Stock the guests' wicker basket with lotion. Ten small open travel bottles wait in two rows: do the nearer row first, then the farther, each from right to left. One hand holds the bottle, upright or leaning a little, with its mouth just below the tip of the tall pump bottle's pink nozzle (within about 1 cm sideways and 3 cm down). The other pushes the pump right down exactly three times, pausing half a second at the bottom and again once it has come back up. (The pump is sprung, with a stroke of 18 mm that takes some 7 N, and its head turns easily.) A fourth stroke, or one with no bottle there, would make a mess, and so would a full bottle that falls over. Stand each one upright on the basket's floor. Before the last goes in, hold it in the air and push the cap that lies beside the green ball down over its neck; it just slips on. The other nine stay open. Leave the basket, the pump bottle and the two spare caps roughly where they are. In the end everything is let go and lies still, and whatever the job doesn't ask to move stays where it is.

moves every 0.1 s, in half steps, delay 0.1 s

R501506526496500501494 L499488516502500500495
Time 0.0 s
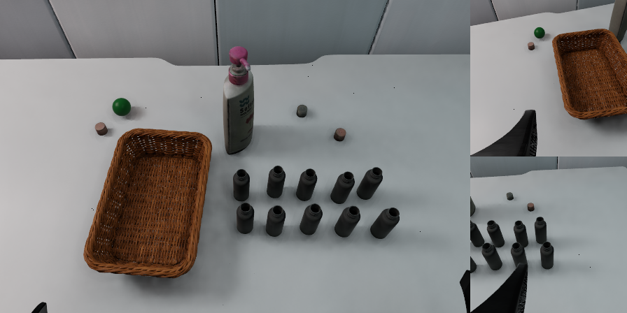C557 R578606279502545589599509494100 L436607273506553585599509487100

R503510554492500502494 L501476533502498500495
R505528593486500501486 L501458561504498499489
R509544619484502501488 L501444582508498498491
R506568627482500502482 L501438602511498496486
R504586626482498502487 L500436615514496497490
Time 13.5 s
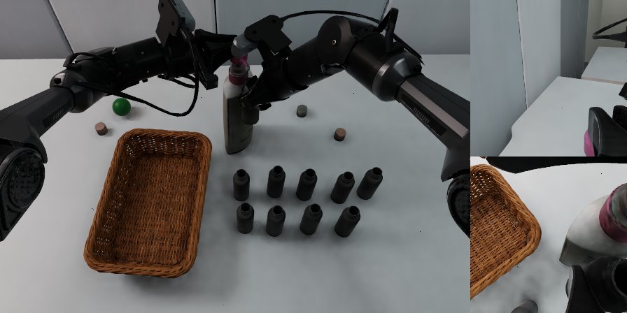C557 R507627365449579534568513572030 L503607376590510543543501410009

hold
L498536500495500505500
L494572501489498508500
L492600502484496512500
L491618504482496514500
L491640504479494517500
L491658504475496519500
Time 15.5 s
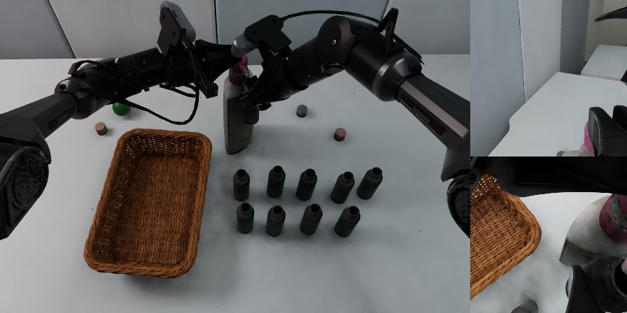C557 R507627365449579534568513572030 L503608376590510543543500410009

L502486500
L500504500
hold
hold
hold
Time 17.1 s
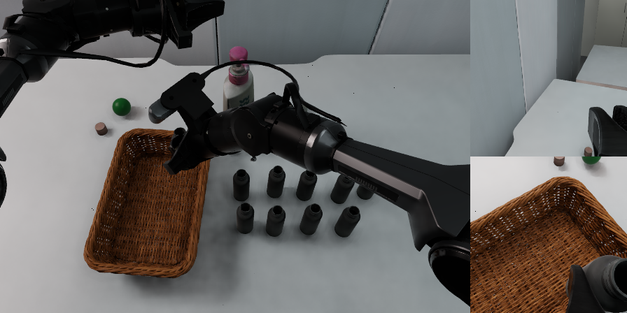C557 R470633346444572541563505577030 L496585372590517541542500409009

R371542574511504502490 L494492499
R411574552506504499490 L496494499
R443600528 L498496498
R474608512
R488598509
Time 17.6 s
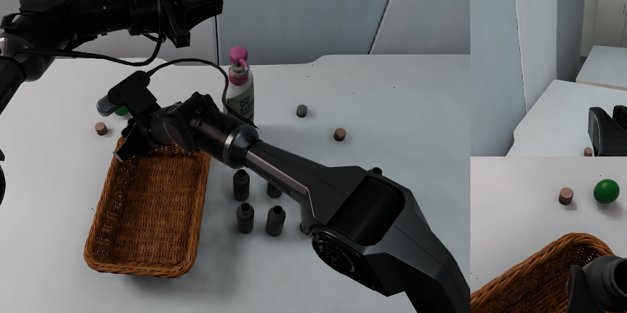C557 R453647357445570545565502576030 L496584372590516541541500409009

R493576506
R496566503
R498546502
R500530500
R500518500
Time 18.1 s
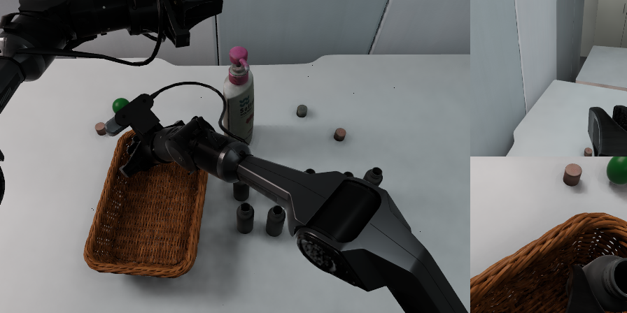C557 R452657357445570545565502576030 L496584372590516541541500409009

R500514500
R500514500
R500514500
R500514500
R502514500
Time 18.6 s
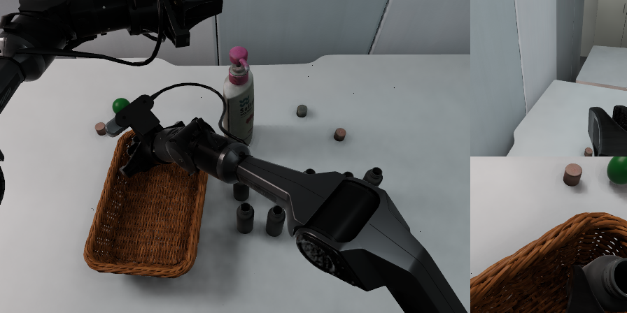C557 R452658358444569546565502576030 L496584372590516541541501409009

R502508498
hold
hold
hold
R500500500500500500514
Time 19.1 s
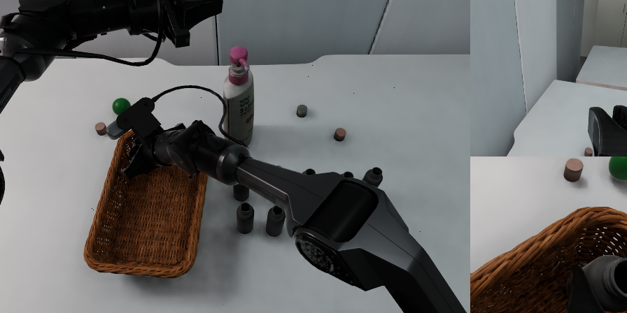C557 R452659358445570546565502576030 L496584372590516541541501409009

R500500500500500500511
R500500500500500500506
hold
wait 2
R505472495
R511446492
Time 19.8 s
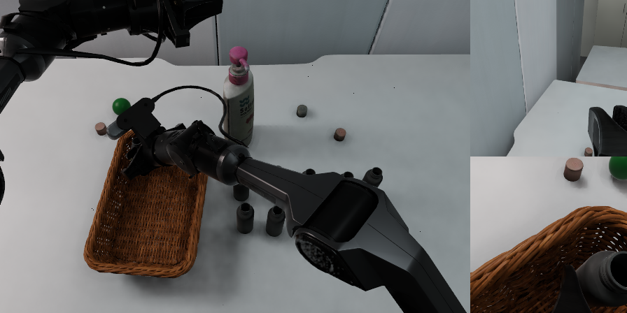C557 R453659357445570546565502576041 L496584372590516541541501409009

R533422471
R554408454
R592428440500502500500
R619448436502506500500
R639476440502510500500
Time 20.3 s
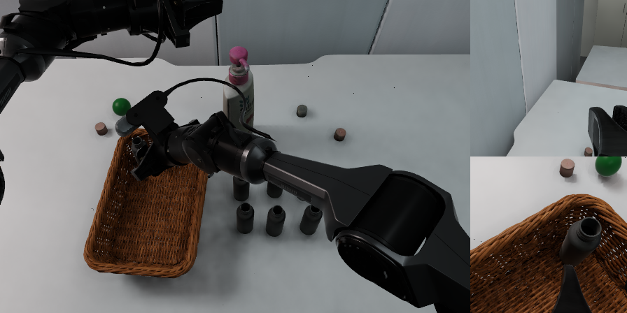C557 R466646346446571545565501576041 L495584372590516541541500409009

R651490450502512502500
R654496457503516504500
R655498459505516503500
R653496458503520504500
R654496455502520502500
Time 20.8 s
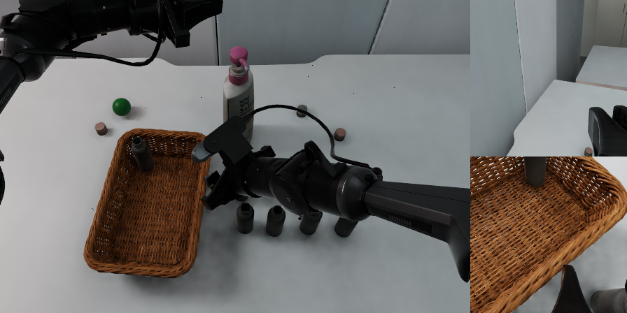C557 R499646334452572550573501568041 L495584372590516541541500409009

R654498455502524502500
R654500455502526502500
R654502453504528501500
R656502453504532499500
R648502454504534499500
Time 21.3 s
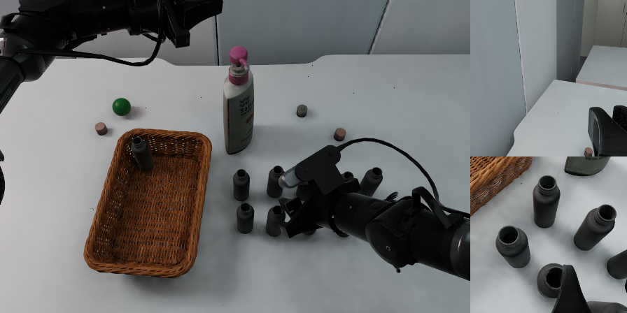C557 R532646323462571559584501553041 L495584372590516541541500409009

R640502458502536500500
R608500469502532500500
R581500477500524500500
R546502486500514498500
R523504491498506498500
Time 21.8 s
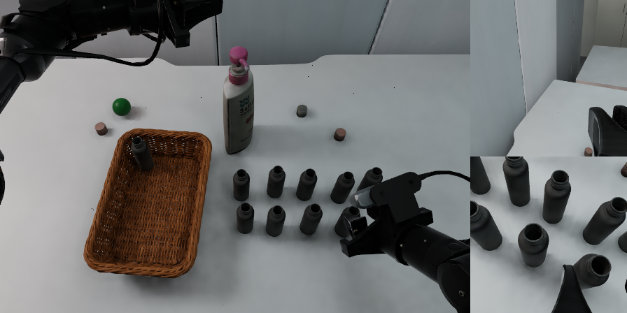C557 R553646317475570567594500535041 L495584372590516541541500409009

R509504496
R505502497
R505502497
R505502497
R504502497
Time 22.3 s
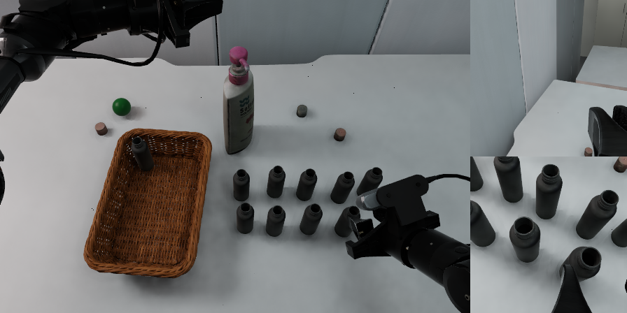C557 R554646316476570567594500535041 L495584372590516541541500409009

hold
hold
hold
R497520515
R492540530
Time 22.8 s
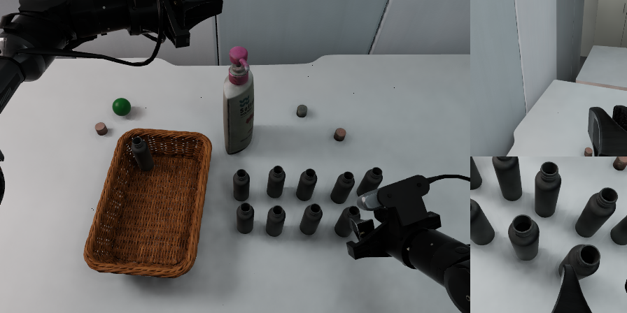C557 R555647317476571566594500534041 L495584372590516541541500409009

R489554537
R489560537502502502500
R491554526
R495548517
R498530509
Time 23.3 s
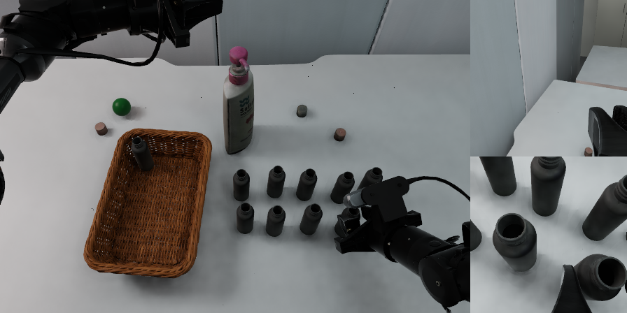C557 R553659322476572566594501533041 L495584372590516541541500409009

R497514505
R499504504
hold
hold
R498504500
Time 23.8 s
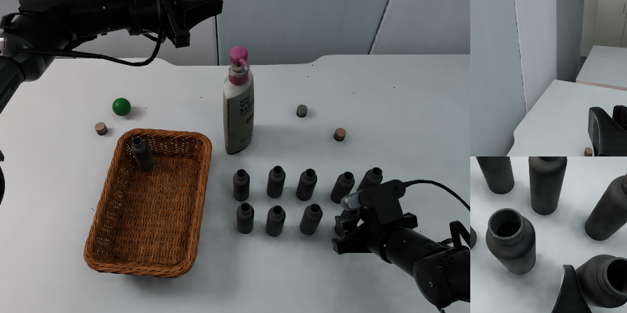C557 R553660323476571566594501533041 L495584372590516541541500409009

hold
hold
hold
hold
hold
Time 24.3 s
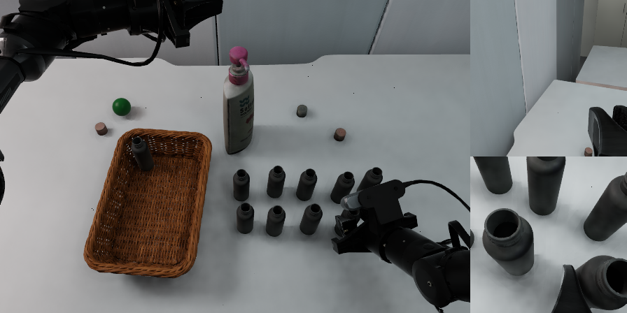C557 R553661323477571567594500533041 L495584372590516541541500409009

R500500500500500500482
R500500500500500500482
R500500500500500500491
R500500500500500500492
R500500500500500500492
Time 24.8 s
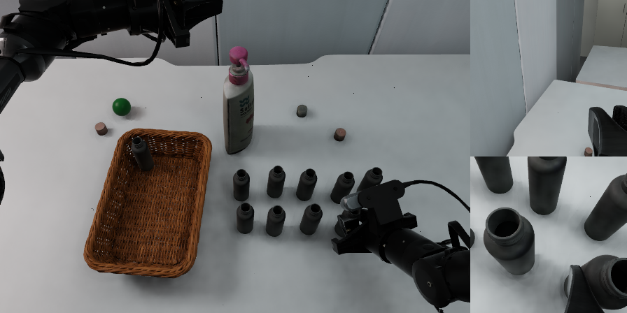C557 R553661323477571567594500533031 L495584372590516541541500409009

hold
R500474500
R500448500496502503490
R493410508495504505490
R485382517493506508490
R464384532491498508490
R450396543489490506490
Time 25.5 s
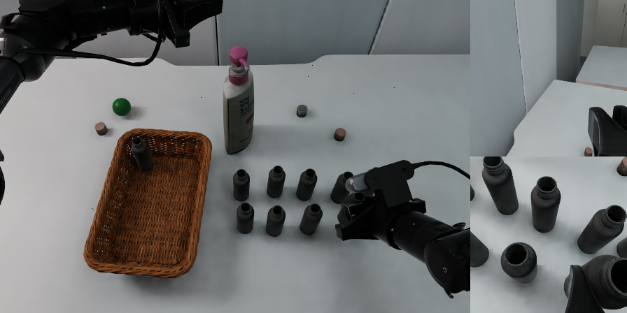C557 R551644325475572565595503532030 L495584372590516541541500409009

R422408566487474507490 L509522506498502502500
R400412580487460507490 L519542510497504507500
R383434592487448507490 L532570516496508511500
R375452596487444507490 L539590520495510515500
R375474596487444505490 L543594518495510517500
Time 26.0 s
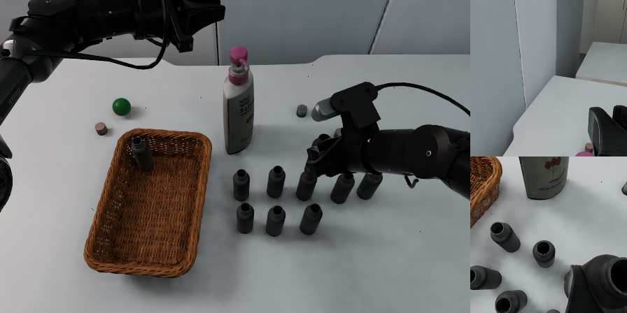C557 R530629344457576550583511555030 L498592374590520539540500408009

R377488595486446503490 L540588514495510515500
R397488581490458502490 L529570510498506511500
R413486563494468501490 L520556506500504508500
R434478545496482501490 L513536503501502506500
R449476537498490500490 L509524502
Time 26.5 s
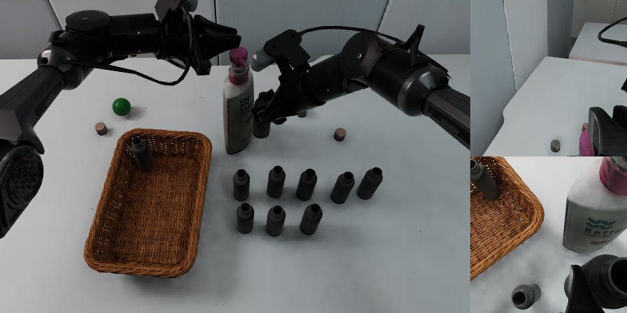C557 R509629362445577531565516574030 L502604375590526534535501406009

R472480520 L509520502
R489486506 L508518500
R500488498 L508518500
R502488498 L508516500
R502488500 L506514501
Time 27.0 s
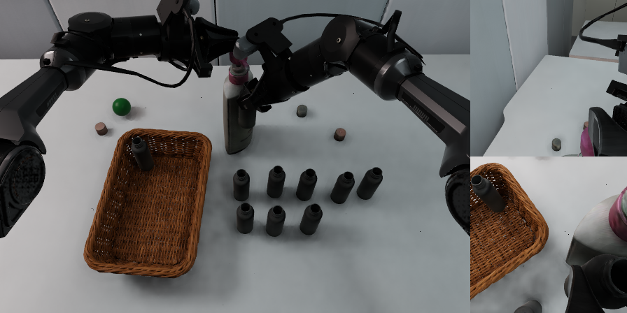C557 R506628365444577530564517575030 L503605375590527534535501406009

R502488500 L504510501
R502490500 L502506500
R502494500 L500502500
R502494500
R500496500
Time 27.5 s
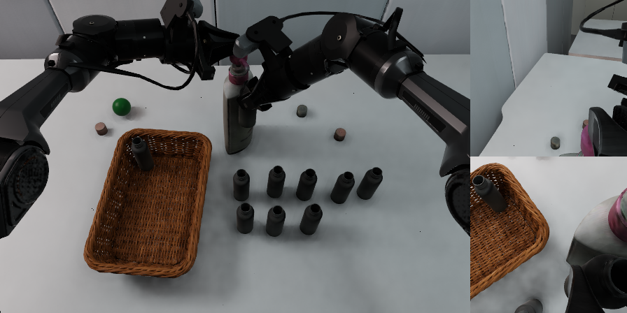C557 R506627364444578529564517575030 L503606375590527534535500406009

R500496500
R500496502
R500496500
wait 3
R500496500 L498532500496500503500
R500494500 L496566501491500506500
R502494500 L494592501488498509500
R502494500 L492604502484498510500
R500496500 L490624502481498514500
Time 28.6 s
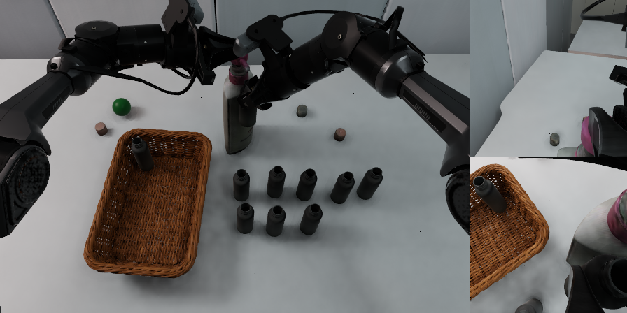C557 R506627364444578530564517575030 L503609375590527534535500406009

L490640502479498517500
L490638502479498517500
L490626502481496516500
L488622501481496516500
L488620501481498516500
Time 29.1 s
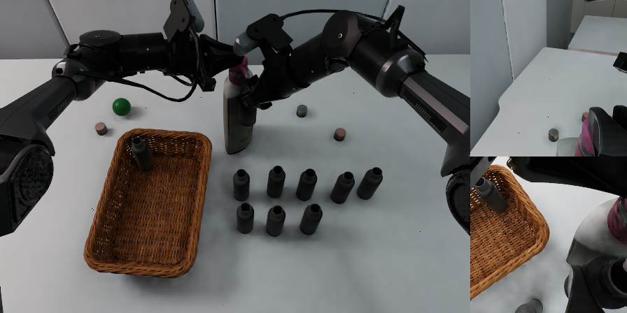C557 R506626364444578530564517575030 L503613375590528533535498406009

L488620501481498516500
L488620501481498518500
L488620501481498518500
L488620501481498518500
L492570500488498513500
L494520501493498508500
L498480500501500504500
L500438500506500499500
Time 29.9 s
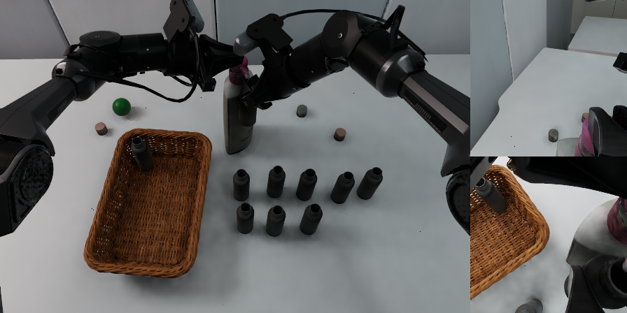C557 R506626364444578530564517575030 L503612375590528533535498406009

L500448500506500499500
L500476498
hold
L500494500
L500492500
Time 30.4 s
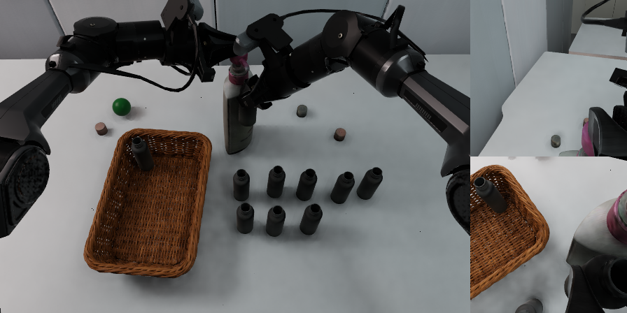C557 R506626364444578530564517575030 L503607375590528534535501406009

L500492500
L498526500496500503500
L496560501491500506500
L494588501488498509500
L492608502486498511500
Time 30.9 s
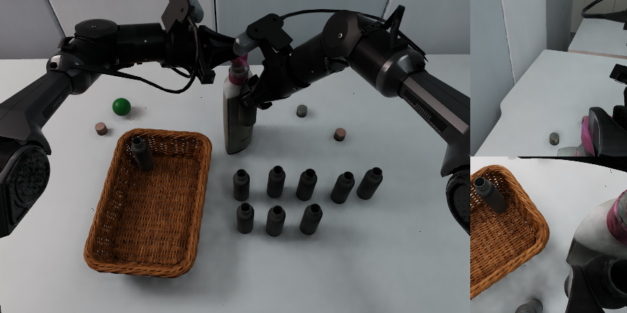C557 R506626364444578530564517575030 L503609375590528533535499406009

L490626502482498514500
L490644502479498517500
L490642502479498517500
L490634500479498517500
L490626500481498516500
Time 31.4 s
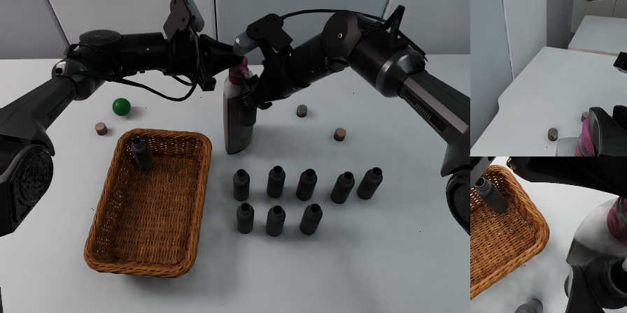C557 R506626364444578530564517575030 L503613376590528533535497406009

L490622500483498518500
L490622500483498518500
L490622500481498518500
L490622500481498518500
L490620500481498516500
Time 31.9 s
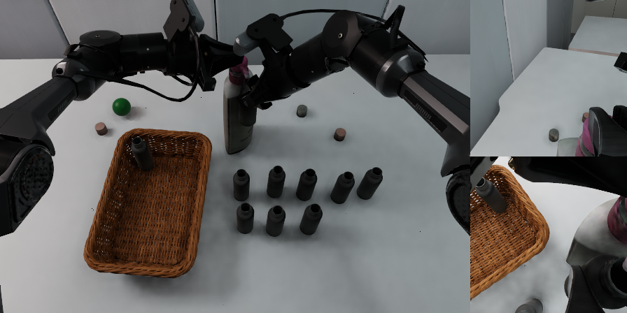C557 R506626364444578530564517575030 L503613376590528533535498406009

L492572500488498513500
L496522499495500507500
L498482498501500504500
L502440498508502498500
L502452498506502499500
L500484498
hold
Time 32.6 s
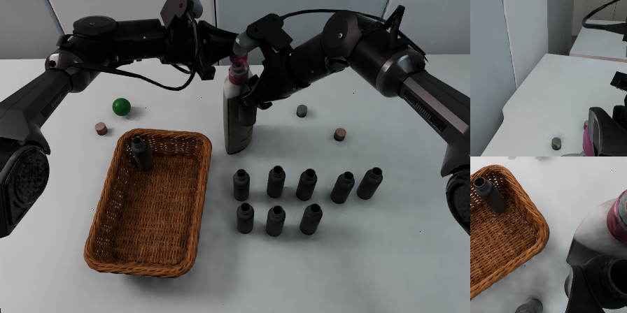C557 R506626364444578530564517575030 L503607376590527534535500406009

hold
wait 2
L496532501496500503500
L494566501491498506500
L494594501488498511500
L492610502484498512500
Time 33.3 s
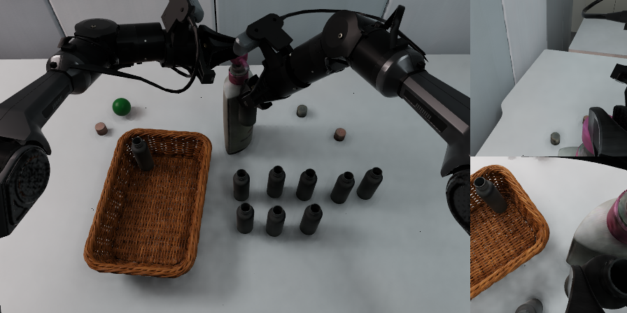C557 R506626364444578530564517575030 L503609375590528534535500406009

L492624500482498514500
L490644500479498517500
L490646500477498517500
L490638500479498517500
L489626498481498516500
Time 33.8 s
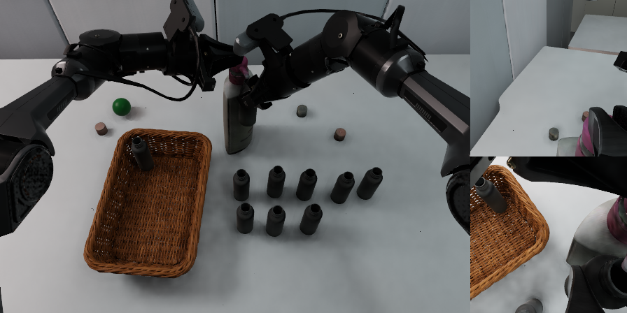C557 R506626364444578530564517575030 L503613376590528533535498406009

L489624498481498516500
L490622500481498516500
L490622500481498516500
L490622500481498516500
L487624499481498518500
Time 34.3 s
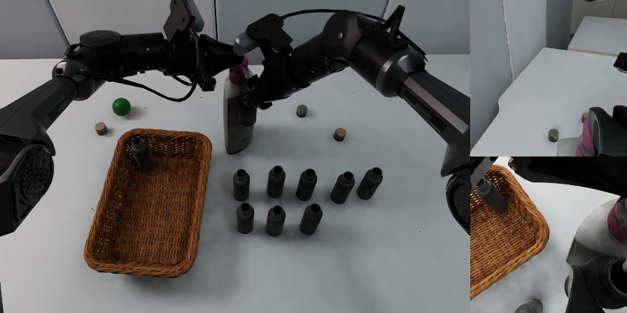C557 R506626364444578530564517575030 L503613376590527533535498406009

L491574498486498513500
L495524497494498509500
L498482498501500504500
L500440498508500498500
L502454498506502499500
L500488500
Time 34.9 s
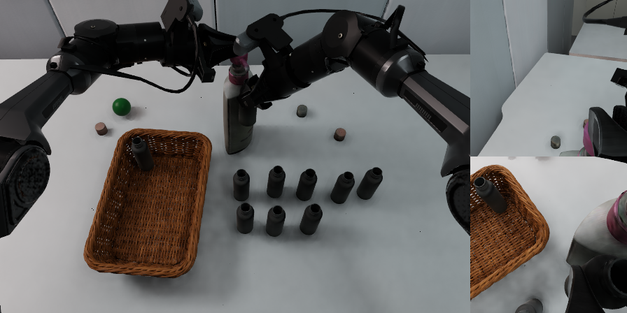C557 R506626364444578530564517575030 L503606376590526534535500406009

hold
hold
hold
hold
R508502478
R514506458
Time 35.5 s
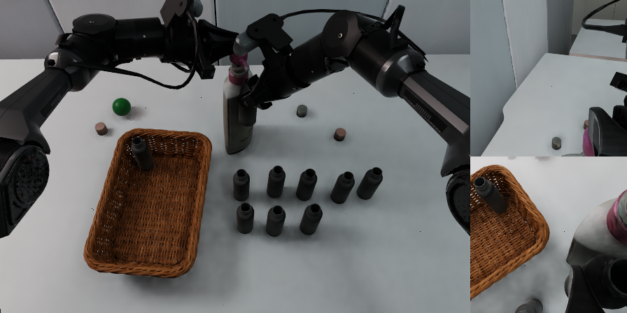C557 R506626364444578529564517575030 L503606376590527534535501406009

R498514425502502500490
R475520403506502501490
R436522389511500502490
R411522386513500503490
R394522394513498503490
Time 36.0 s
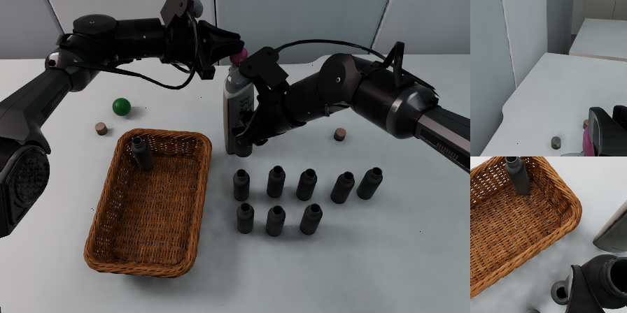C557 R499629343444577532563514576030 L503606376590527534535500406009

R389522401515494501490
R377522432516490501490
R364522457517488503490
R358524505516490501490
R355522541515494501490
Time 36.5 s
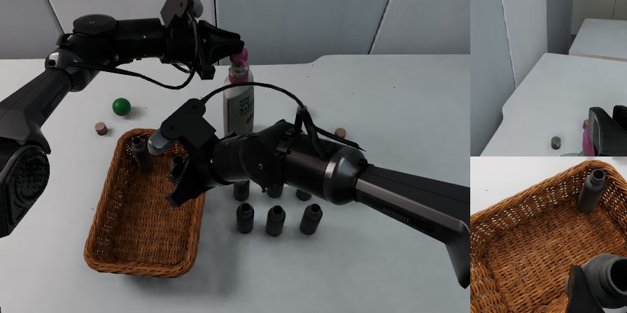C557 R472633329441573535557506582030 L503606376590527534535500406009

R374534559513500501490
R392548558510502500490
R432578537506502499490
R463600518
R483598506
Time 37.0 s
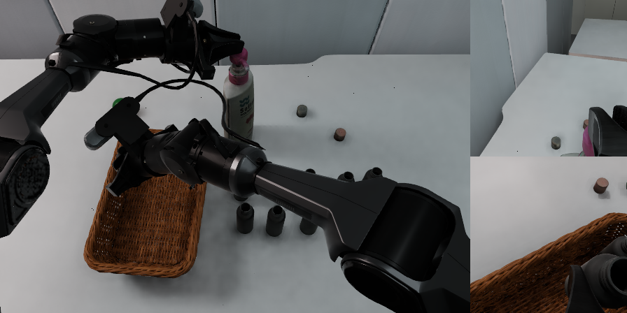C557 R452643339441570540557501582030 L503606376590527534535500406009

R491584504
R496570501
R498562498
R498542498
R500528498
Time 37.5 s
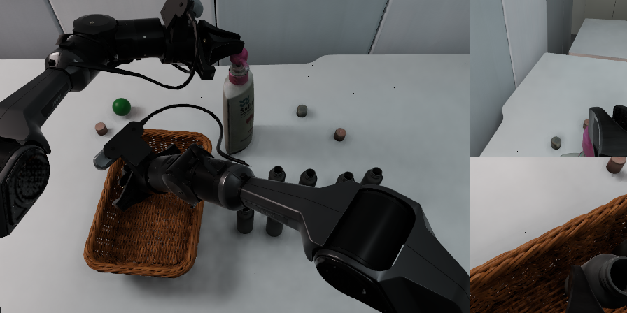C557 R451656340441570540557501582030 L503606376590527534535500406009

R500516498
R500514498
R500514498
R500514498
R501514496
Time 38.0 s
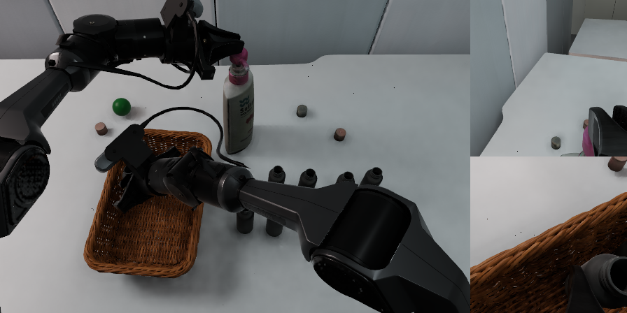C557 R451656340441570541557501582030 L503606376590527534535500406009

R501510496
R500506498
hold
hold
hold
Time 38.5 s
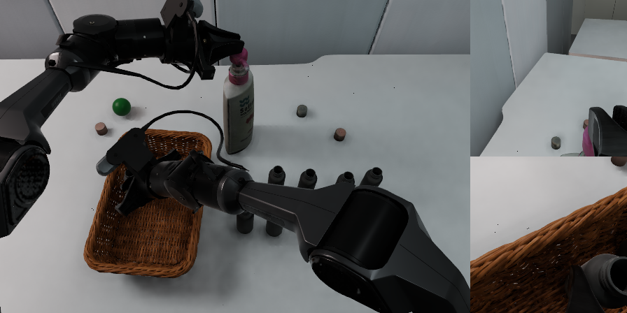C557 R451658340441570540557500582030 L503606376590527534535500406009

hold
R500498500500500500514
R500498500500500500511
R500498500500500500506
hold
hold
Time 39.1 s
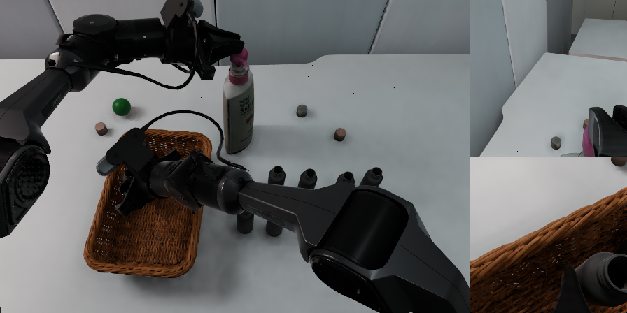C557 R451658340441570540557500582041 L503606376590527534535500406009

hold
R505474497
R509448494
R534426476
R556416464
R594436453500502498500
R624458449500506498500
R644484455500510498500
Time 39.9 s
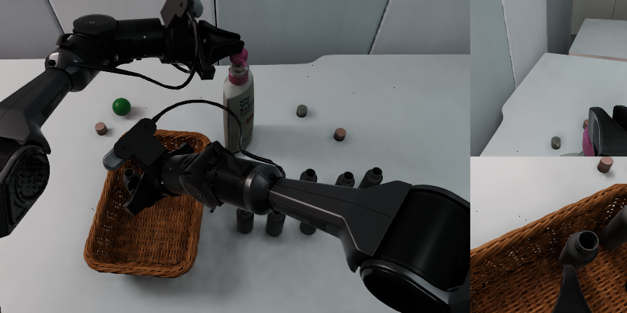C557 R464644331442571540557500582041 L503606376590527534535500406009

R653498472500516500500
R657504479500518502500
R657504481500520502500
R655504479502522502500
R655506479502524502500
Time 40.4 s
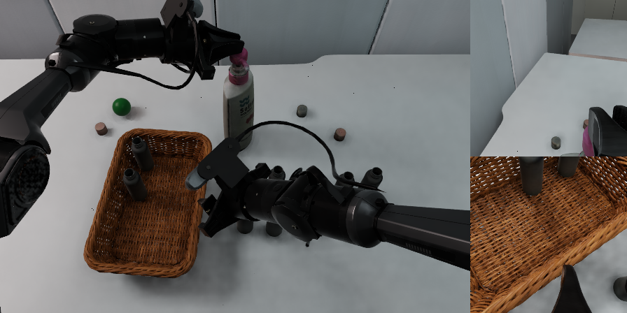C557 R497645324448572547567500575041 L503606376590527534535500406009

R655506479500528502500
R657508477500532502500
R647508479500532502500
R639508479502532500500
R607506486502526500500
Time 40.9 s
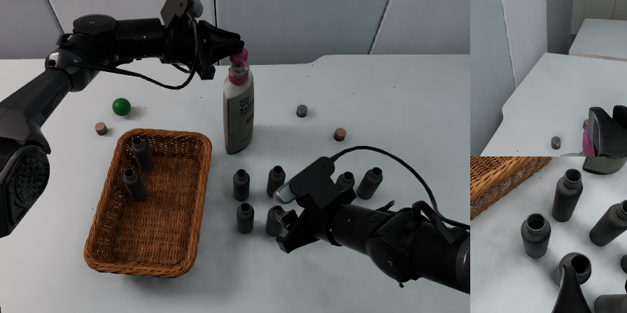C557 R528646319459571557581500559041 L503606376590527534535500406009

R581504489500522500500
R546500494500514502500
R524500497500508502500
R512502498
R508500498
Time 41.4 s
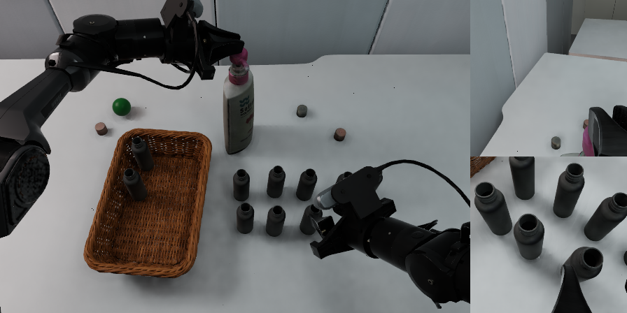C557 R538646318464571560586500552041 L503606376590527534535500406009

R506500499
R506500499
R506502499
hold
hold
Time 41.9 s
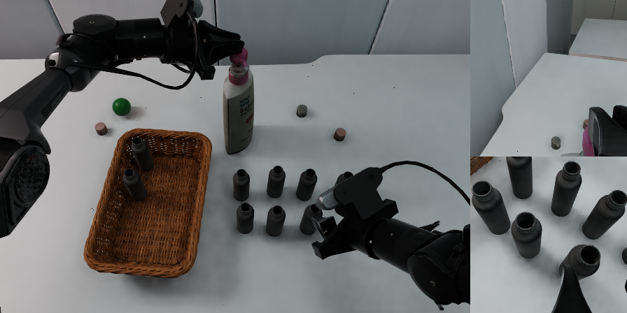C557 R539647318464571561586500551041 L503606376590527534535500406009

hold
hold
R491520514
R484540530
R481558535
R480562533
